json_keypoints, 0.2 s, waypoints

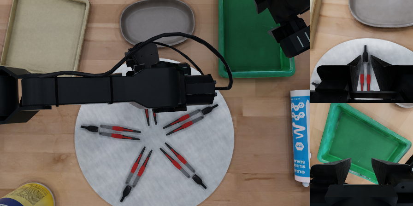R 186 -250 97, -1 0 -100, 89 45 -1, 44. L 70 15 24, 26 15 -95, 16 -98 -11, 22. Camera -2 -15 704, 2 1 -100, -1 -100 -1
{"right": {"points": [186.9, -250.1, 217.3, 156.9, -264.7, 97.6, 214.2, -235.6, 96.9]}, "left": {"points": [38.7, -2.9, 138.6, 73.4, -5.5, 21.8, 66.4, 36.1, 26.6]}}

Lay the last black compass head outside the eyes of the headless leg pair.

{"right": {"points": [186.3, -249.1, 217.6, 156.2, -264.4, 97.9, 214.7, -235.3, 97.3]}, "left": {"points": [104.4, 146.3, 201.4, 117.6, 119.5, 80.7, 108.0, 183.9, 82.9]}}
